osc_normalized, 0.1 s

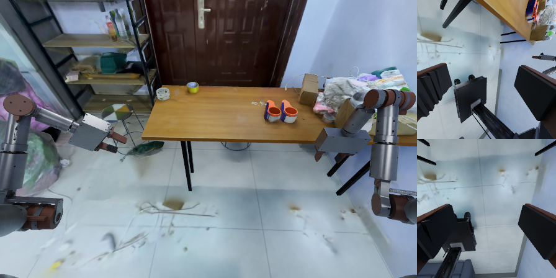R 602 -485 132, 1 0 -100, -10 -99 0, 72. L 622 353 189, 11 -70 -70, -1 -71 71, 72. Base. Head 0 46. Camera 149 0 714, 69 0 -72, 0 -100 0

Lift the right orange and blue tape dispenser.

[0.000, 0.000, 0.000, 0.000, 0.000, 0.000, -1.00, 0.000, 0.000, 0.000, 0.000, 0.000, 0.000, -1.00, 0.030, 0.000, 0.000, 0.000, 0.000]
